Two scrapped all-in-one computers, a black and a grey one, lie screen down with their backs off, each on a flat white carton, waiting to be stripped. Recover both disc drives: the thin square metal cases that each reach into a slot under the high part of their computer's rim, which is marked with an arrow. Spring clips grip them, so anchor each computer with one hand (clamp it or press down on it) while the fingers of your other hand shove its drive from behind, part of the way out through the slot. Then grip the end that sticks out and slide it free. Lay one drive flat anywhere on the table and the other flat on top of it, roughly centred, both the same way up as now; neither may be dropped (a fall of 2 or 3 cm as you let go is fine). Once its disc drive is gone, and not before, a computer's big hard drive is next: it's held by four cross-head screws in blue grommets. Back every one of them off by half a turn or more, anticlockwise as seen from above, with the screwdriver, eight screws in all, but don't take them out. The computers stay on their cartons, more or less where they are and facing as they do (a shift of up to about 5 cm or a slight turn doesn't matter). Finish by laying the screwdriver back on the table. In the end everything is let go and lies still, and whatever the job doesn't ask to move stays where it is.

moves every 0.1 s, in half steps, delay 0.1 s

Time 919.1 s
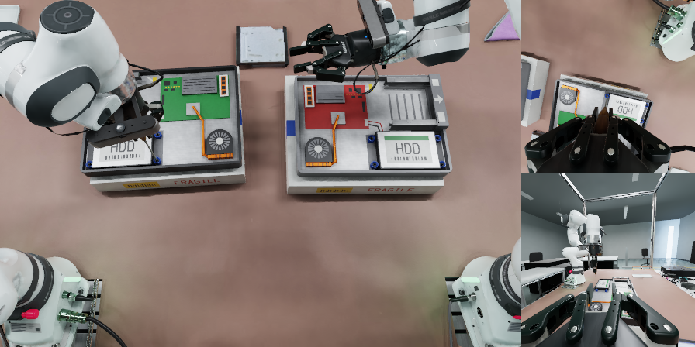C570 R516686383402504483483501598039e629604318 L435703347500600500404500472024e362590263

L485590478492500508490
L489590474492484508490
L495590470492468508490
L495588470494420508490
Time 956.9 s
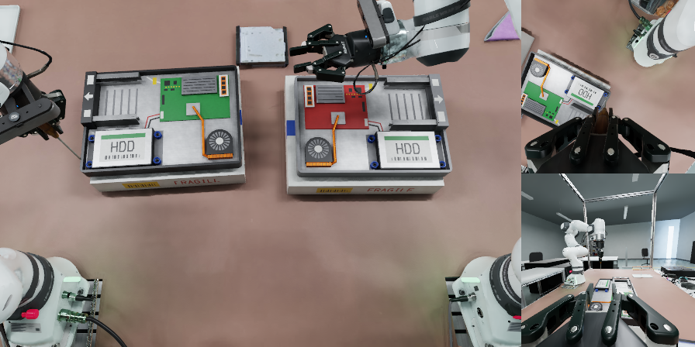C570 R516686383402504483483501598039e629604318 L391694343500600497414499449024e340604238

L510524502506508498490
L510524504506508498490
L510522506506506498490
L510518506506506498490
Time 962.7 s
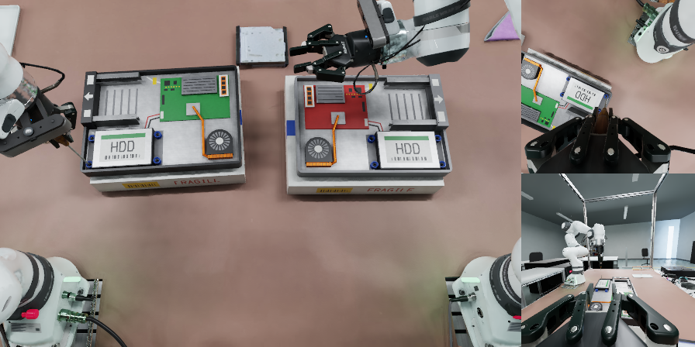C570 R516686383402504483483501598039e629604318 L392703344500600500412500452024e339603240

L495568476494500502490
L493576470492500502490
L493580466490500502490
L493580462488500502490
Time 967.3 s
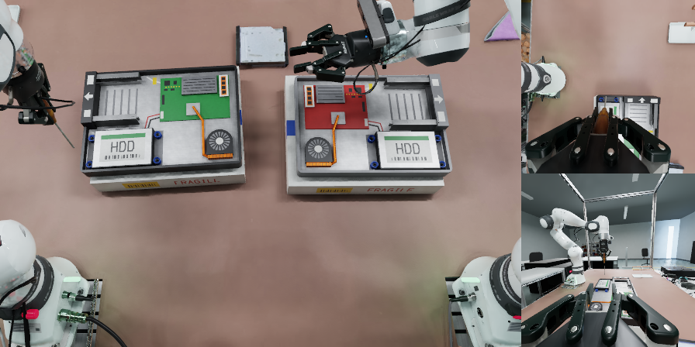C570 R516686383402504483483501598039e629604318 L387691355488599496492503600024e395598242

L465500587477486531490
L461506585477486531490
L455510583479486531490
L456510573481486529490
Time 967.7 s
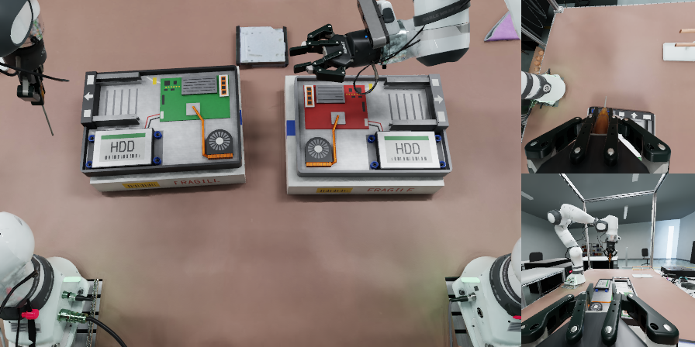C570 R516686383402504483483501598039e629604318 L379692366472595484486512598024e393592263

L452516568481486531490
L446522564483486533490
L450526560485486532490
L448532560485486532490
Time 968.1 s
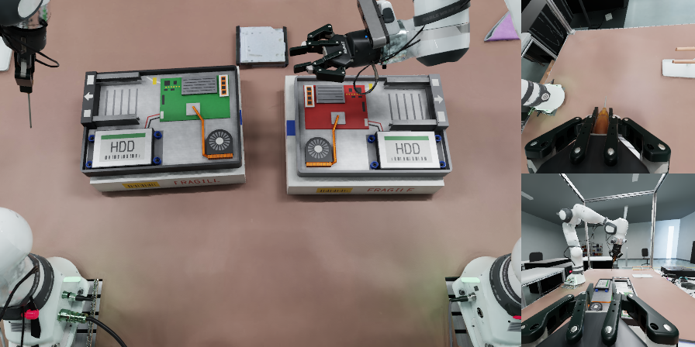C570 R516686383402504483483501598039e629604318 L369695375458587474478518596024e383591283

L446536560483486533490
L448536558485488530490
L448540560485488532490
L448540562485488534490
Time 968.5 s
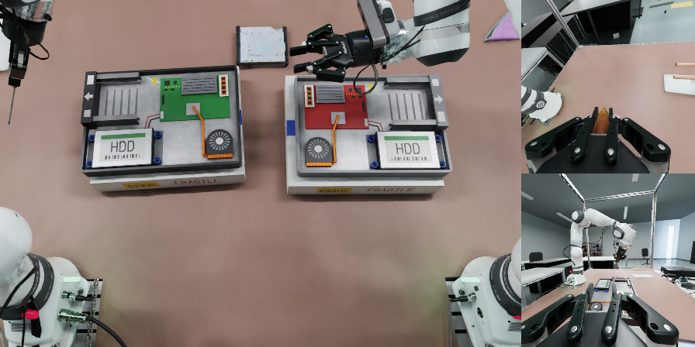C570 R516686383402504483483501598039e629604318 L358700381448578464470523592024e370595303

L454538559485488536490
L454542561485488538490
L454546561485490540490
L458544557487490538490
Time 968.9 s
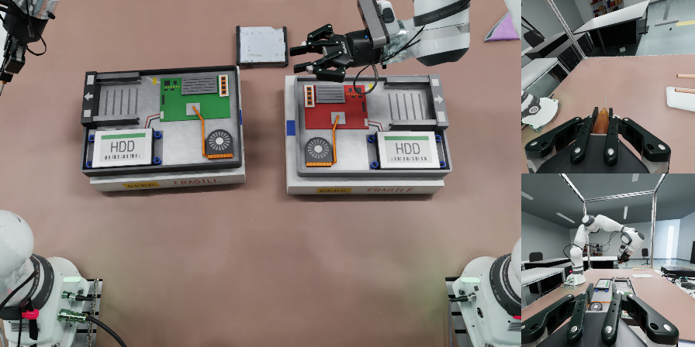C570 R516686383402504483483501598039e629604318 L348706388440565454461527588024e362606320

L462554555487492538490
L466560553487492540490
L470560551487492540490
L479568547487492540490
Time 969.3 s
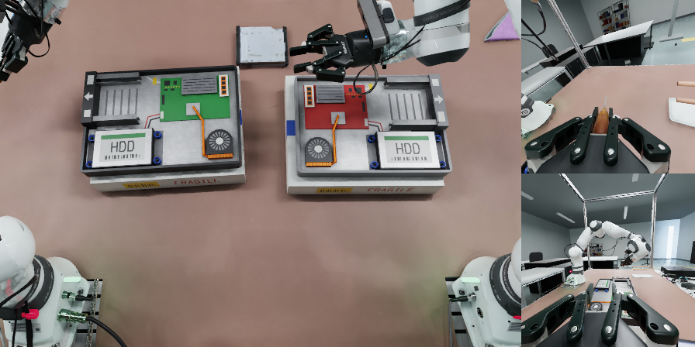C570 R516686383402504483483501598039e629604318 L340716393434551445453528584024e362620335

L485574544489494538490
L491570540491496536490
L495572538491496536490
L499572538491496536490
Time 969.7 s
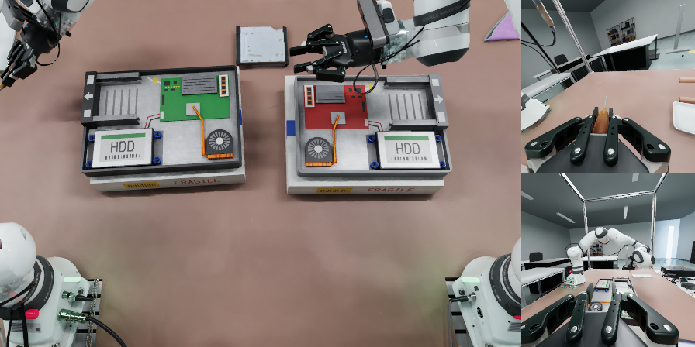C570 R516686383402504483483501598039e629604318 L335728397431539439446528579024e365637346

L501564536493498534490
L505566536495500532490
L507562532497502530490
L509546530499502526490
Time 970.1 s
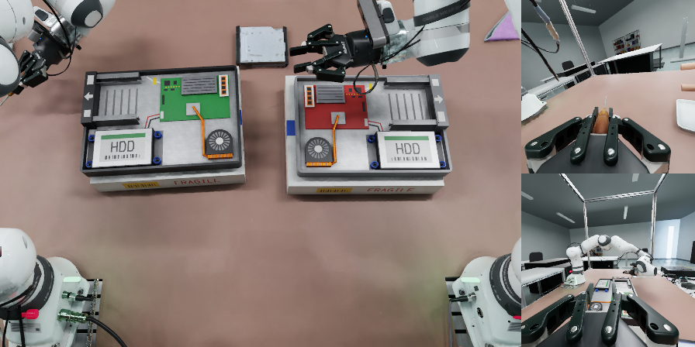C570 R516686383402504483483501598039e629604318 L333741399430528435440527576024e369654351

L511536528501504522490
L513526526501506518490
L513516526500506516490
L513504524500508514490
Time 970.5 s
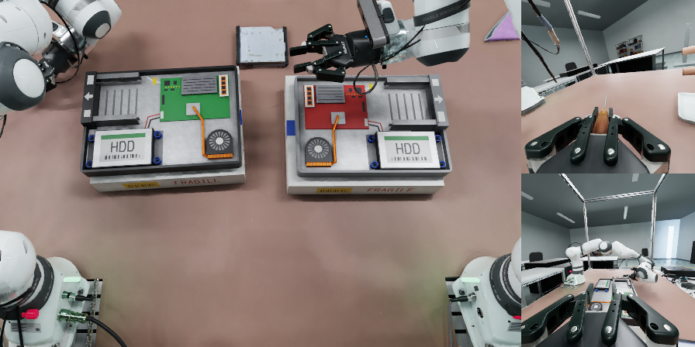C570 R516686383402504483483501598039e629604318 L333749399430525433438525574024e372666353

L513500522500508512490e524534501
L515496522500510512490
L515498520500510510490
L517502517500510510490
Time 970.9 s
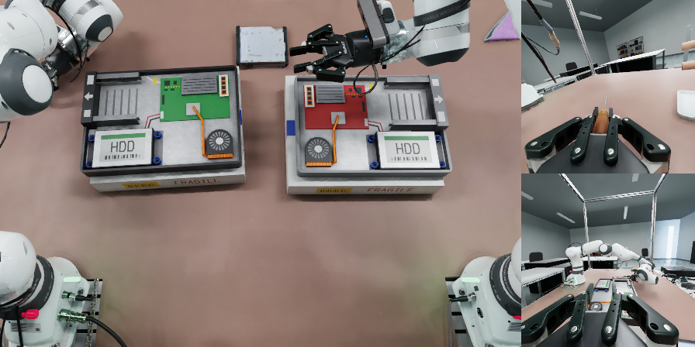C570 R516686383402504483483501598039e629604318 L333752400430524433437524574024e373670353

L517504517500510510490
L517506517500510508490
L519504517500510508490
L519500519500510508490
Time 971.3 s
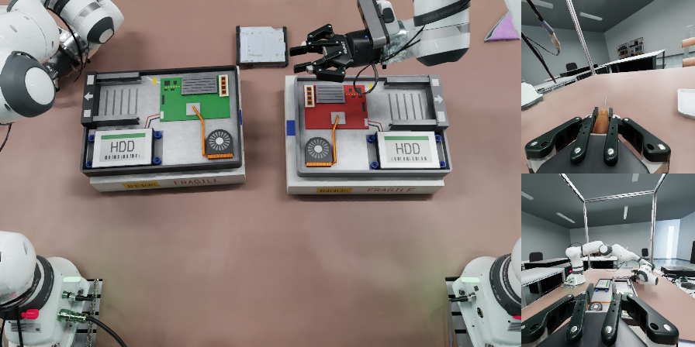C570 R516686383402504483483501598039e629604318 L333753400430523433437524574024e373672353

L519498519502510508490
L519496519502510508490
L519496519502510508490
L519496519502510508490
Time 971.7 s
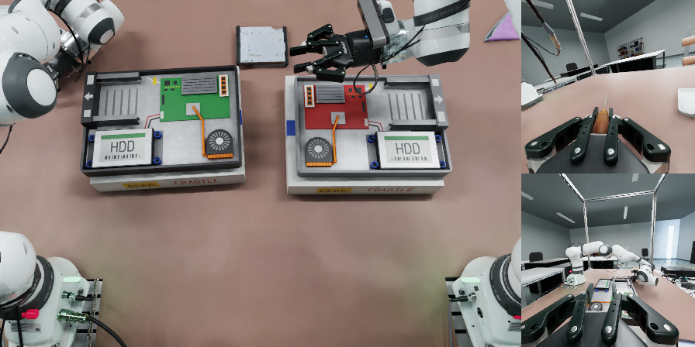C570 R516686383402504483483501598039e629604318 L333753400429523433437523574024e374673353

L517496517502508506490
L512494512500506506490
L504494506
L496494500
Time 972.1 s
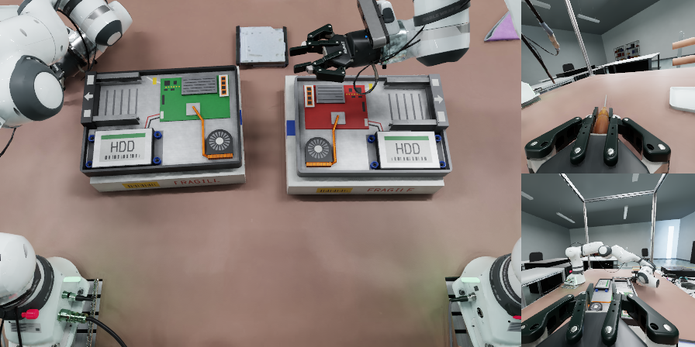C570 R516686383402504483483501598039e629604318 L336754403426522436440521577024e376674353

L492494496
L490494496
L494496496
L498498496
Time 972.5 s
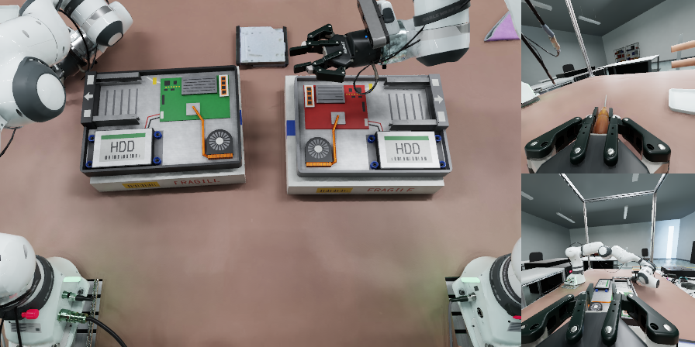C570 R516686383402504483483501598039e629604318 L335753403426520436439520577024e377675353

hold
hold
hold
R490496494508496490535 L502500498500500498530
R480494487513492478535 L502500498500500498530
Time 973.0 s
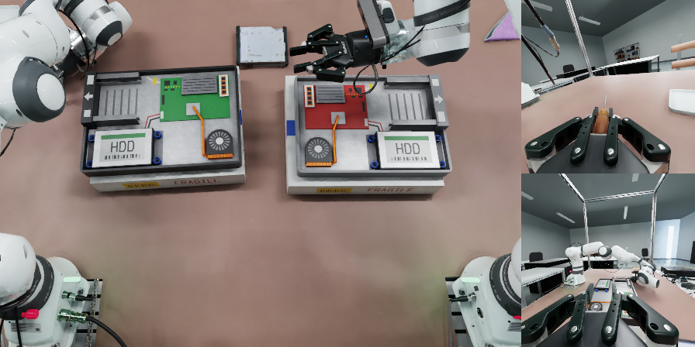C570 R516686383402504483483500598040e629603317 L335753402426520436439521577024e377675353

R469490481517488467534 L502500498500500498530
R461486477519488461521 L502500498500500498521
R459482475521488459509 L504472500506498494507
R461486475521488457500 L506444502514496488500
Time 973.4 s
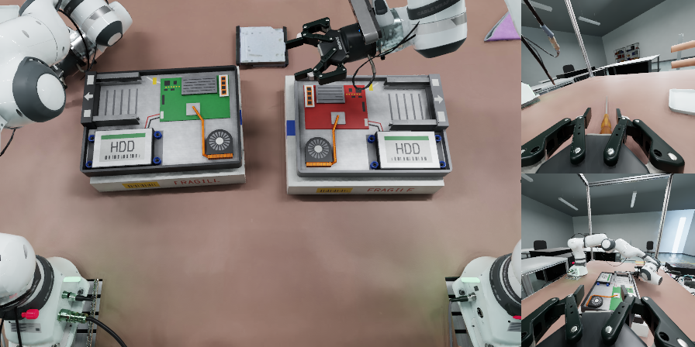C570 R512684381405522478476494597074e627601312 L335753403426520436439521577054e376672353

R463488475521488459500 L504432498523494477500
R465492479519488459500 L502428494535492469500
R465492481519488461500 L496446484543492465531
R465494483519488461500 L489464472545490465531
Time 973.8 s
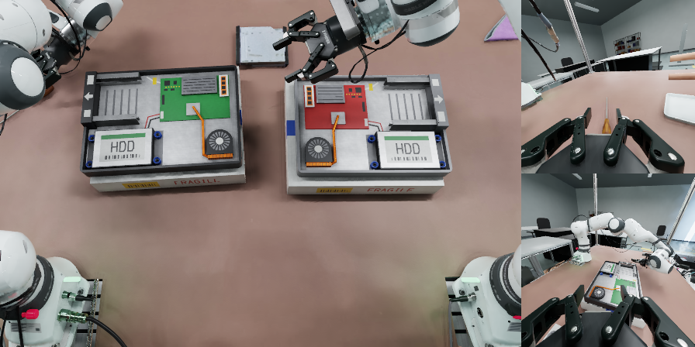C570 R507682377414544475467490594074e623598306 L335744405431537437440520577054e369658351

R463494483519488463500 L489482462543490465530
R463492483519490463500 L491494456543490465517
R461492483519490463500 L495502458543490467500e435354416
R461492483519490463500 L499500460543490467500e447362410
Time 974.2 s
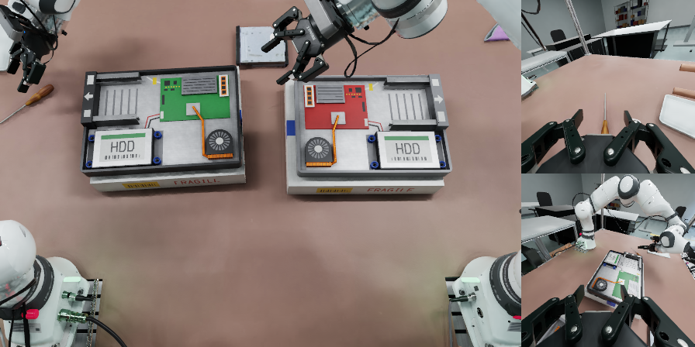C570 R503681374426563475459488590074e620597303 L331742403444561444440516578084e357636344

R461490483519488463500 L499494462543488467500
R462490485517488463500 L499490466545488467500
R462492487517488465500 L499488468545488467500
R460496489517488465500 L499488470545488467500
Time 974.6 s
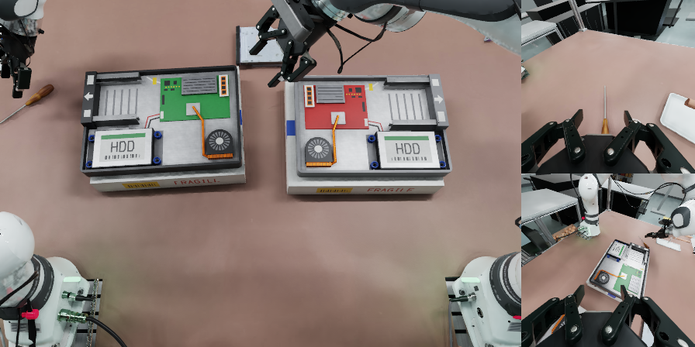C570 R498678371442579479451487586074e617597301 L329742400459580457439511578084e349621332

R460500489515486466500 L501486470543488465500
R458504491513486464500 L501486474543490465500
R456506493511486464500 L501492478543490465500
R454508495511486464500 L501498482543490465500
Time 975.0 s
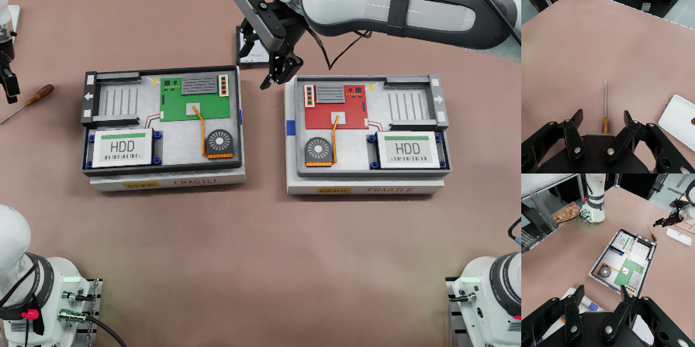C570 R494675367460590485443488581074e613599301 L327743397476593473436506576084e344611319

R454508495511486464500 L506518486543490465500e496458434
R452508497513486464500 L508536492543490465500e486476450
R454508497511488466500 L510550498535492473500
R456510499509490470500 L508552502525494481500
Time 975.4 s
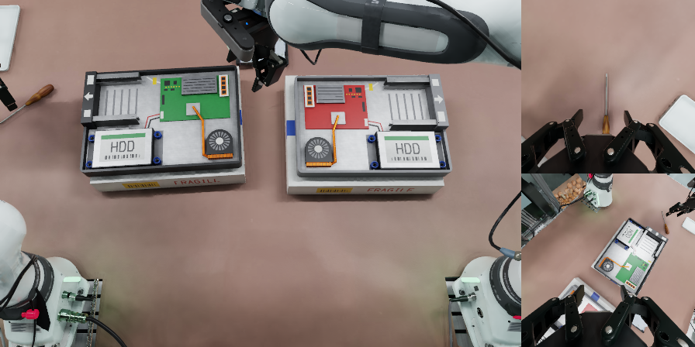C570 R490673364478597492436492576074e606603304 L326749394495599491434503575084e341606311

R460514503507492474500 L508546508520494487500
R468518507503494482500 L511532518514496490500
R472518509503496484500 L509530524512496492500
R478518509502496486500 L505528524508498494500
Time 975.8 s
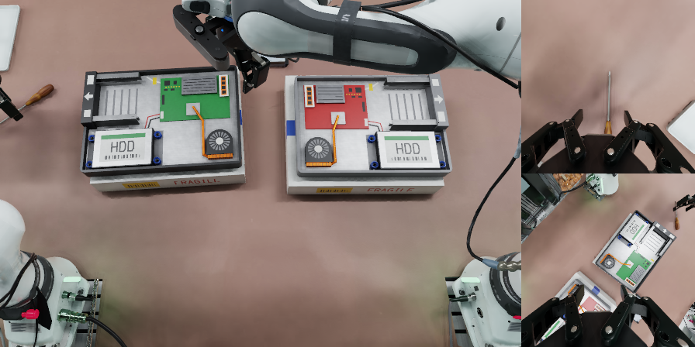C570 R486672363489599496432495573074e598608307 L327755392499600497433502574084e338607310

R480516507502496486500 L503526524508498496500
R480516503502496486500 L501526522506498498500
R480518503502496488500 L499524524506500500500
R480520503502496488500 L499524526506500500500
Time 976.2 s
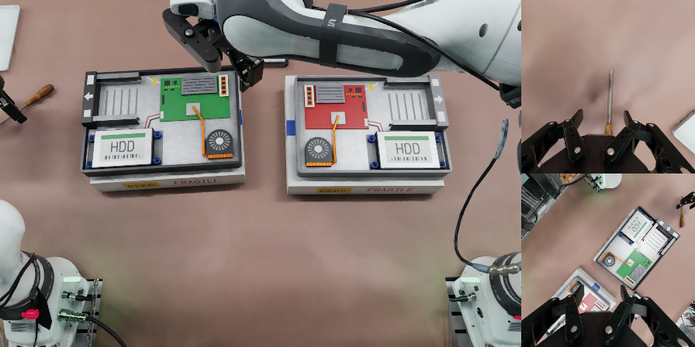C570 R485671363494600498431497572074e594611308 L328758392501600497432503573084e336609311

R480520503502498488500 L499524528506500502500
R482520503502498490500 L497520528506500502500
R484522502500498492500 L497516528506500502500
R488524504500500494500 L495510530506498502500
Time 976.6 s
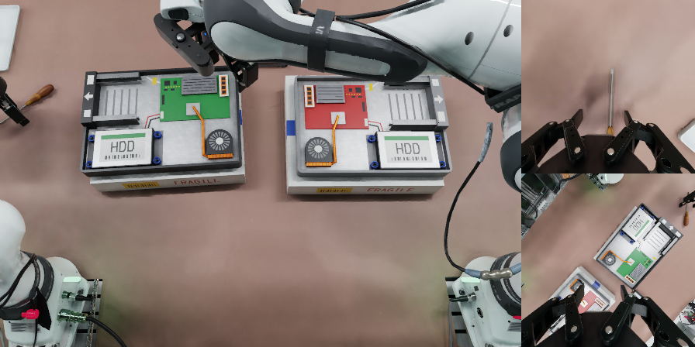C570 R484671363498600500430498571074e591614308 L328761391502600497432503574084e336610312

R492524506 L495506530506498502500
R494524506 L493504530506498504500
R494522504 L495504530506498504500
R492520502 L497504526
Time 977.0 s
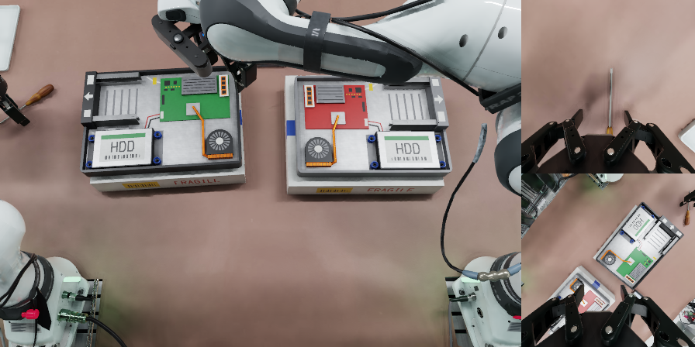C570 R484672363499600500430499571074e589616308 L328761393501600499433502574084e335611313

R492514502 L499504518
R494508502 L500504510
L498502504
R502496500
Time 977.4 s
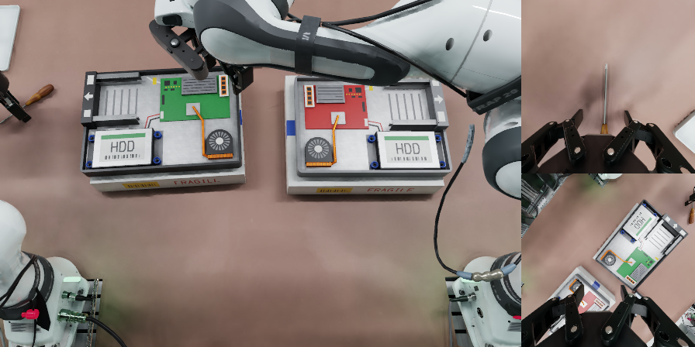C570 R482674363500600500430500571074e588618309 L328762396501600500432501573084e335612314

R504494498
R504496498
R504498498 L500496498
R504498496 L500496498
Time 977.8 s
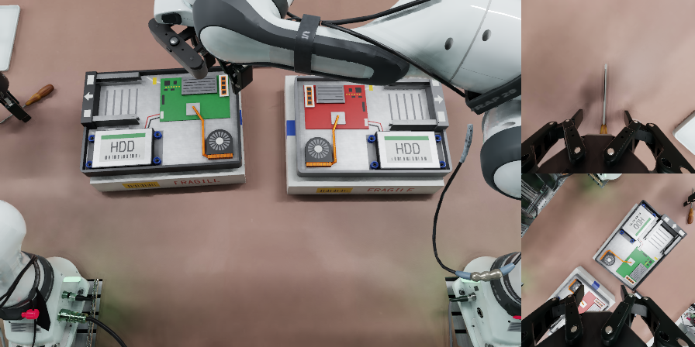C570 R482674364500600500430500571074e587618309 L327762396501600500432501573084e335612314

R504498496 L500496498
R504498496 L500496498
R504498498 L500496498
R504498498 L500496498
R504498498
R504498498
R504498498
R504500498
R504500498
R504502498
hold
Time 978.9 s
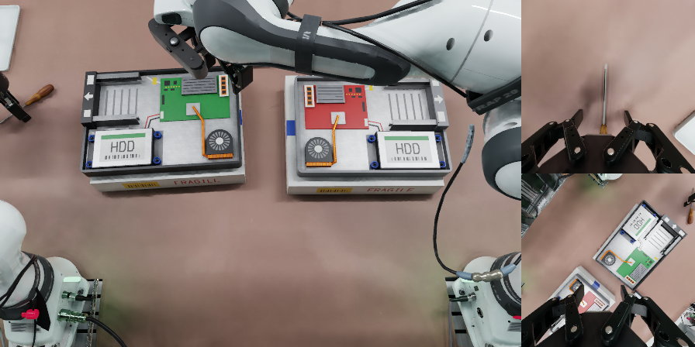C570 R482673363500600500430500571074e588618309 L327762396501600500432501573084e335612314

hold
hold
R500500504
R498500504 L502500496
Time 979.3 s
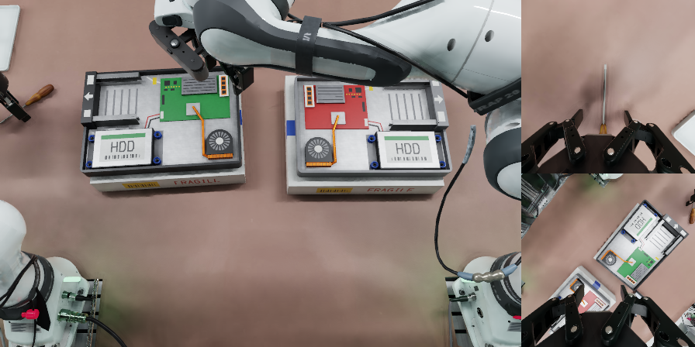C570 R483674363501600500430500571074e588617309 L327761396500600500432500573084e335612314

R498500504 L502500496
R498500504 L504500496
L504500496
L502500496
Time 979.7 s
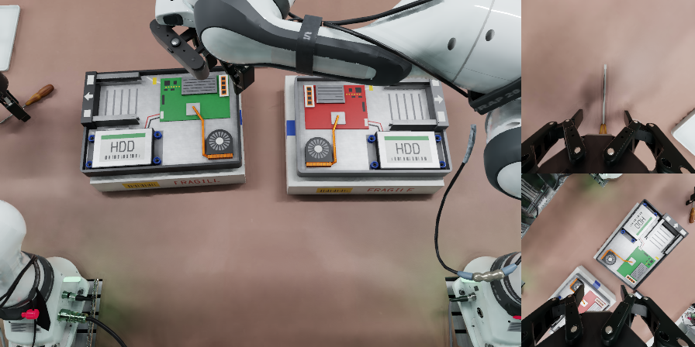C570 R483674363501600500430500571074e588617309 L327761396500600500432500573084e335612314

R496500500
R496500500
R496500500
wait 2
L500498500
L500494500
L500494500500500498460
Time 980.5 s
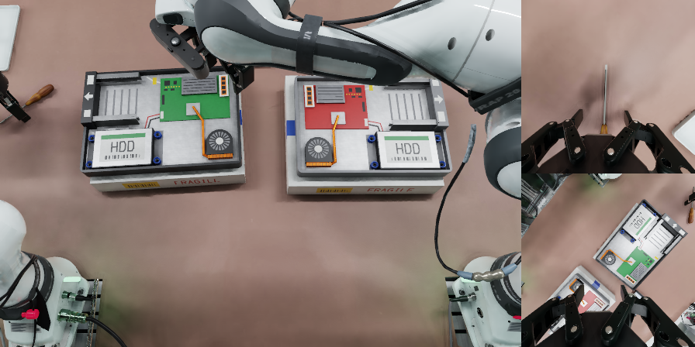C570 R483673363500600500430500571074e588617309 L327761395500600500432500573084e335611314

L502494500500500498460
L502496498500500498460
L502498498498502498460
L502500498498502500460
